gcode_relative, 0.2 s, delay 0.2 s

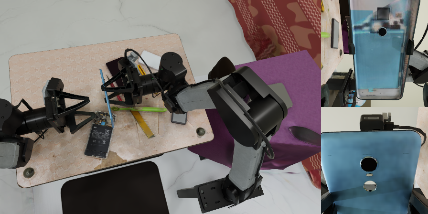R 332 -1 154, -5 100 -1, -5 -1 -100, 72. L 301 60 147, 5 -100 0, 5 0 100, 97. Camera 62 1 728, 33 -21 -92, -25 -96 14

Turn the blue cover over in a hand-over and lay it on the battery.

T1 G91 G1 X-9.7 Y3.5 Z-7.6 A-6.2 B7.4 C-4.6 S66.1
T2 G91 G1 X-0.9 Y23.3 Z-0.2 A6.5 B6.0 C10.2 S97.8
